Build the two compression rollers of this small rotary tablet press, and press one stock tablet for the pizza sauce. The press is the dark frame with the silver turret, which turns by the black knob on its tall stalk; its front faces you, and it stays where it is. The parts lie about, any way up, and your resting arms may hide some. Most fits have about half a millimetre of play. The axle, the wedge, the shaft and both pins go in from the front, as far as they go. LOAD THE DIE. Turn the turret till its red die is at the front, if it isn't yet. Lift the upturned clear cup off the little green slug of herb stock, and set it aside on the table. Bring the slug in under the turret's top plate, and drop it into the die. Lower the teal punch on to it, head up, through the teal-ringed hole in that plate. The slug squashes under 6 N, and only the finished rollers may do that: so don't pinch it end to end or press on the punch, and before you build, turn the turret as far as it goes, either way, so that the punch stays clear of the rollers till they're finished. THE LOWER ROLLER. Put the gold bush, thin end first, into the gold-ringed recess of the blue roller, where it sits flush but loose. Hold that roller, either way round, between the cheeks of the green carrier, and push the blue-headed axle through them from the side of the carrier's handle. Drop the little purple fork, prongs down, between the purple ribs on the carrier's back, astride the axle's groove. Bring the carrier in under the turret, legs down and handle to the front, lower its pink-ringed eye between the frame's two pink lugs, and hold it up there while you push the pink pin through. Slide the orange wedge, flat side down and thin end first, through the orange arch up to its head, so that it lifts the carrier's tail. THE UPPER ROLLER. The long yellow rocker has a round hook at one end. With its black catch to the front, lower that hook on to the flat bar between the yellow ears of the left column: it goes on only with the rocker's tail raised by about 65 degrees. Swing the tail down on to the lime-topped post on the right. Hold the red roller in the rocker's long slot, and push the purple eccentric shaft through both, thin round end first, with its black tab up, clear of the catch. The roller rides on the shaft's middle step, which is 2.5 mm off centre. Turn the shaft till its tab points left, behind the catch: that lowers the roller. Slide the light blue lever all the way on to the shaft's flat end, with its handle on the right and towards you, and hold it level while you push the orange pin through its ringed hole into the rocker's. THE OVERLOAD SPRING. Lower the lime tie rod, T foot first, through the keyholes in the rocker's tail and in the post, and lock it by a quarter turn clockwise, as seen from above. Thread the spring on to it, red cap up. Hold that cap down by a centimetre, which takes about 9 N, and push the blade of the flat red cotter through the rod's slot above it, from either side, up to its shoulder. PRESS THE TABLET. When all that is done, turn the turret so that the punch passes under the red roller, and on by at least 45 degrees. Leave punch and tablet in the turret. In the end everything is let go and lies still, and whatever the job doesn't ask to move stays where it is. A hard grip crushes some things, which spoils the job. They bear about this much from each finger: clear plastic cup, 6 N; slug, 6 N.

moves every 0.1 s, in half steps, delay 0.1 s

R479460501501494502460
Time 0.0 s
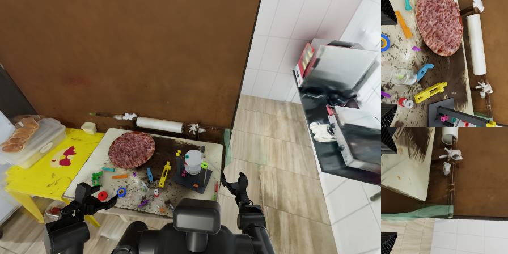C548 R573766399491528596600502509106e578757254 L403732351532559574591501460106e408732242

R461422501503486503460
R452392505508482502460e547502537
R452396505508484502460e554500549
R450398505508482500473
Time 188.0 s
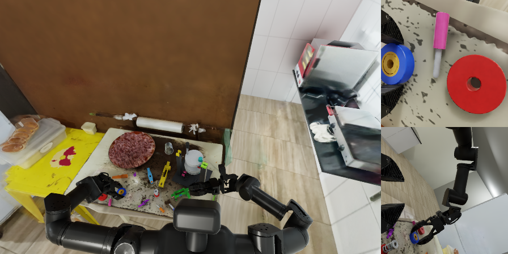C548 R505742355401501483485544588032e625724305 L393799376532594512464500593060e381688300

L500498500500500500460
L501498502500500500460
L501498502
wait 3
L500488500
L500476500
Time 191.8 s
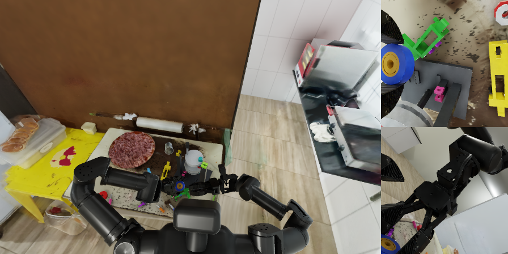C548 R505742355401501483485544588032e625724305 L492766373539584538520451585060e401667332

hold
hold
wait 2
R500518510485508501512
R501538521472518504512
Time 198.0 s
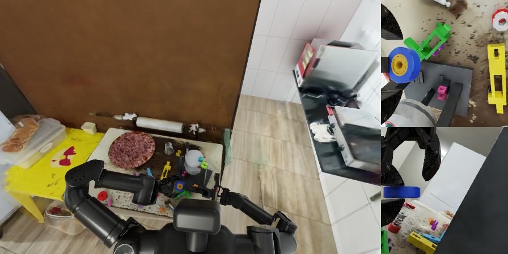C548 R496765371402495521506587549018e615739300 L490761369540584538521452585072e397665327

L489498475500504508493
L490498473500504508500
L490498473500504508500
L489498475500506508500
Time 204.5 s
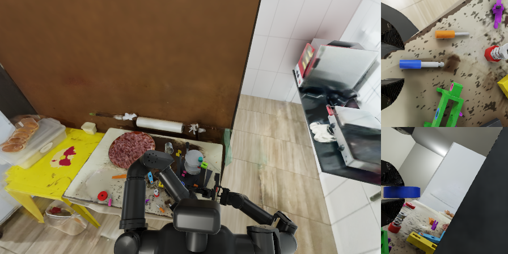C548 R496765371402495521506587549018e615739300 L488789343482596519572500569042e457672355

L500506502500502498500
L500506502
L498506500
L500506500
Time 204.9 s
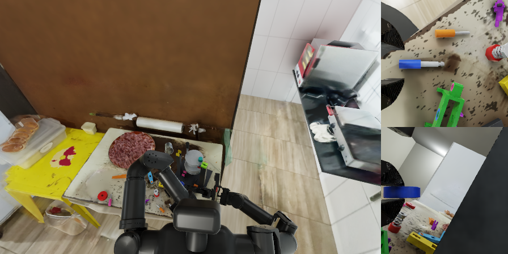C548 R496765371402495521506587549018e615739300 L488790343483597519573499568042e457673355

L500508500
L500508500
L500504500
hold
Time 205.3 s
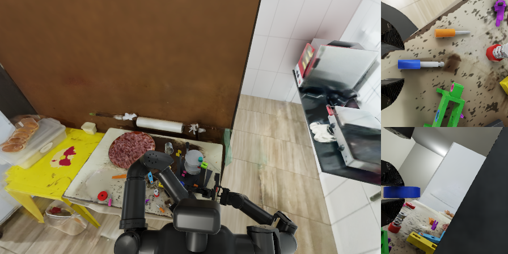C548 R496765371402495521506587549018e615739300 L487791343483597519573499568042e457674355

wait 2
L500506500
L500512502
L500514502
L500512500
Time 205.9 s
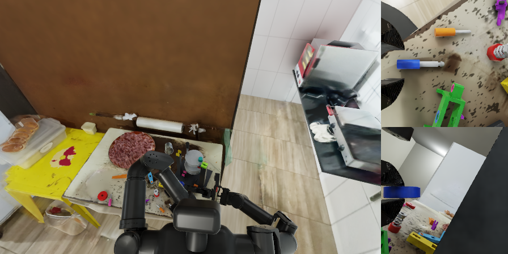C548 R496765371402495521506587549018e615739300 L487792343483597519573499568042e457675355

L498510500
L498510500
L500508500
L500508500
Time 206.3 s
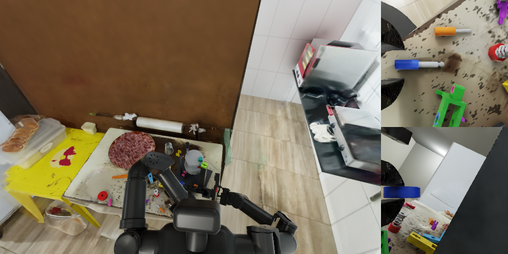C548 R496765371402495521506587549018e615739300 L487794343483597519573499568042e457676356

L500508500e493518503
L500508500e493518503
L499506498
L500506500
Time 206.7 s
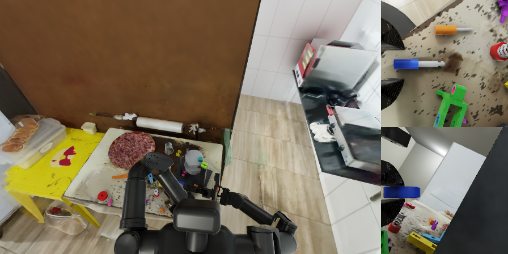C548 R496765371402495521506587549018e615739300 L487796343483597519573499568042e456679356

L498506501
L498506501
L500506500
L500506500
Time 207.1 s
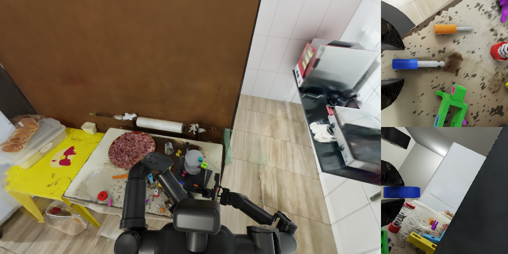C548 R496765371402495521506587549018e615739300 L487797344483597519573499568042e456679356

L500506500
L500508500
L500508500e496516501
L500504500e494514501
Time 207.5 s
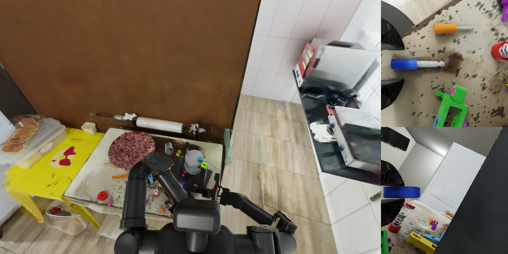C548 R496765371402495521506587549018e615739300 L487798344483597520573499568042e456680356

L499502498500500502460
L500500498500500500460
L500500498500500500468
L500500500500500500485
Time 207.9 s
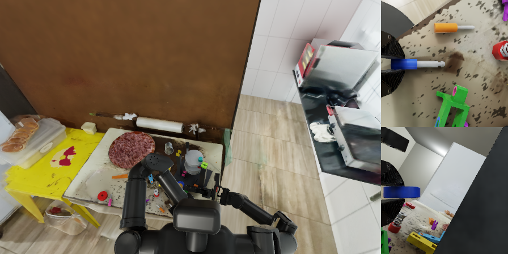C548 R496765371402495521506587549018e615739300 L487798344483597519573499568016e456681356

L498500500500500500485
L498500500500500500485
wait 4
L500488500
L500476500
L501468502
L503468505
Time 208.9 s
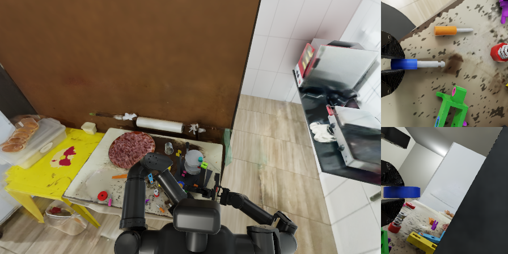C548 R496765371402495521506587549018e615739300 L487796343483597519573500568016e455680356

L501472504
L505472505506502491490
L507470506511502486490
L508470502512504484490
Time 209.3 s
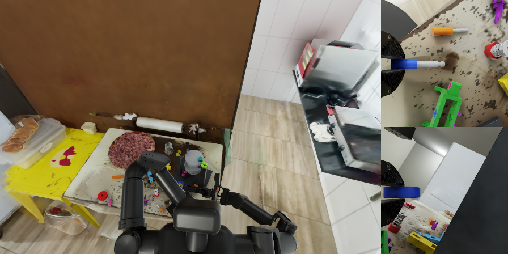C548 R496765371402495521506587549018e615739300 L487790344486596522574495568016e452676356

L509482496507504489490e490484498
L509488498510504484490e488490497
L516488510518506473490
L510492502519506472490
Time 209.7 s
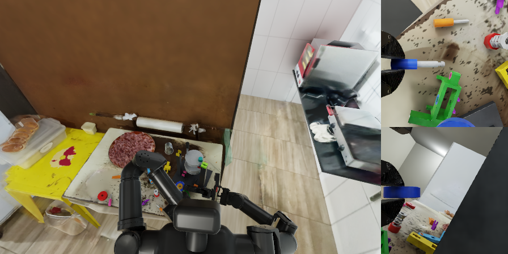C548 R496765371402495521506587549018e615739300 L490786345500595532574479564016e448677355

L511494496518506473490e473528500
L511496496518506473490e486514499
L512496503518506473490
R503496488505496497490 L502498499513504480490
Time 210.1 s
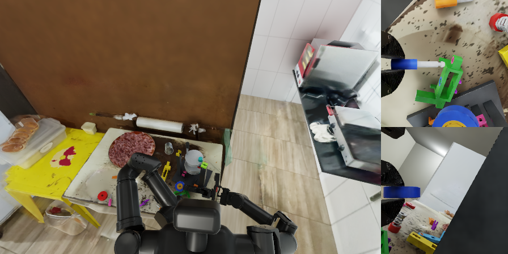C548 R496765371402495521506587549018e615738300 L493784347521586546570454555016e442682355

R507490479508492492490 L501502494509502486490
R508486473509490490490 L504500499509502488490e514486501
R508484475510488490490 L503502497507502489490e522472503
R506488481508492492490 L498498508508502494490
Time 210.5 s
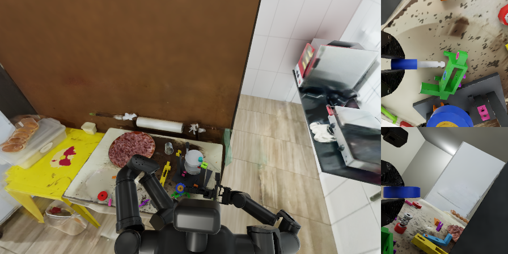C548 R497764367401499515508584554018e618736300 L495783346532580551564442550016e439686355

R506488481508492492490 L499500506508502492490
R506488475511488488490 L505498503511504486490
R508484475511488486490 L504502499509504486490e500512500
R507484477511490488490 L502504499507502487490e506506501
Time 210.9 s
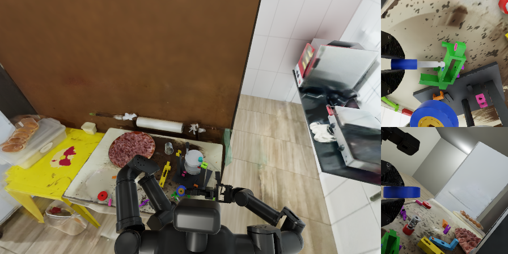C548 R499761362401506508510580560018e621732302 L496783347540572556560433544016e439687355

R507488477516484485490 L505502503514504483490
R505488479519480480490 L509504504520506476490
R504486484521478478490 L504516499518506473490
R501490486522478476490 L504520501518504473490
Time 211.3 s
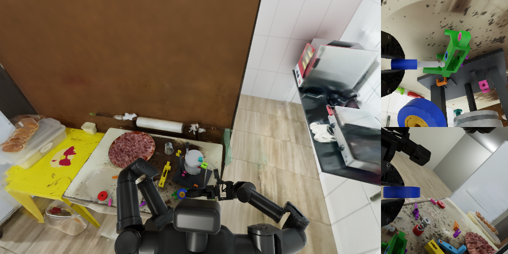C548 R500760358402518498512571570018e623727305 L499782348554557562549419532016e438693354

R500494492521478478490 L502528500516504477490
R497494493521480482490 L502534499515504479490
R495494495513486487490 L500528500512504484490e476552480
R495496495511486488490 L502530499509504488490e472550477
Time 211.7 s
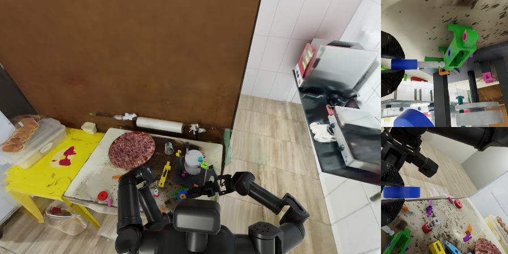C548 R501759356407534488511559580018e623722311 L501786349565538566534408519016e435704352

R495498497513486489490 L501528502511502486490
R494498499513486487490 L504532501512502484490
R497498497509490490490 L502524500509502490490
R494496499513486489490 L499514498e477520484
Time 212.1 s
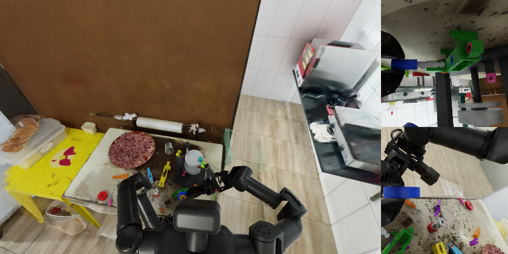C548 R500759355412544483508551586018e620720317 L502791349570525567525404511016e432713348

R497502497519480482490 Le471510485
R492500498521476478490
R492500500521476478490
R491500502521476478490
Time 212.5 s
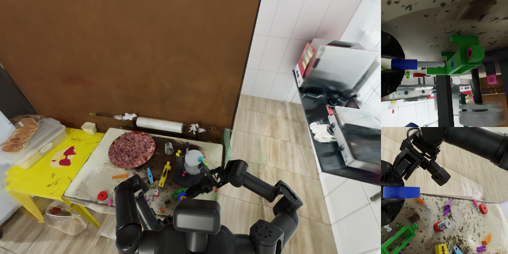C548 R500760355421558478502539592018e616716324 L502792349570524567524403510016e429715346

R493502503522476476490
R491504504522476476490e459476546 Le481504492
R491506504521476478490e457474543 Le480504489
R488506506521476478490
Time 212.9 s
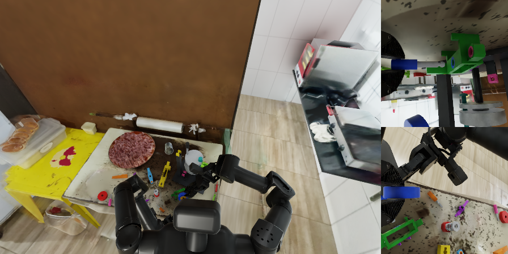C548 R499761357437574476492525597018e609710334 L502792349570524567524403510016e428715345

R491510510522476476490
R488512516522476476490
R489516520522478476490
R493510513513486487490
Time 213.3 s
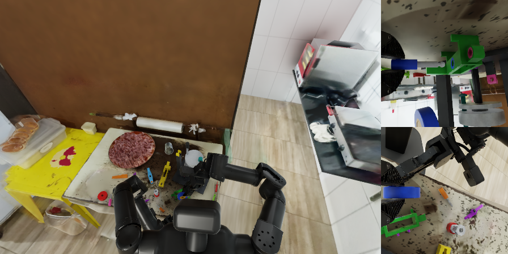C548 R497763359453586479478512597018e600703342 L502792349570524567524403510016e427716345

R495512513508490492490
R493516521509490490490
R489516520511490488490 Le487502493
R489514520510490490490 Le487502493
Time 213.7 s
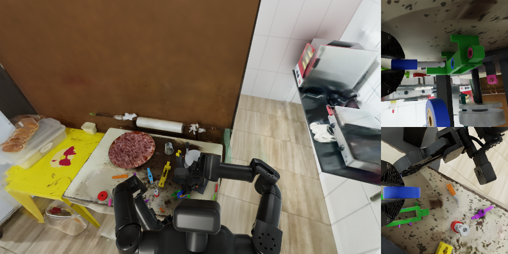C548 R496766363462591482471507596018e593698346 L502792349570524567524403510016e427716345

R493510515506492491490
R494510515504494493490
R494510515505496495490
R494512515505496497490
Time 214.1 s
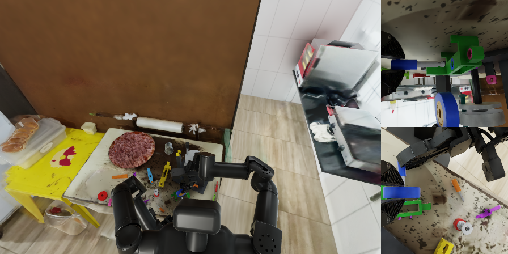C548 R494768366468594485466504594018e588695348 L502792349570524567524403510016e425716344

R493510513503496497490
R495508513503496497490
R493508511
R496508509503498497490
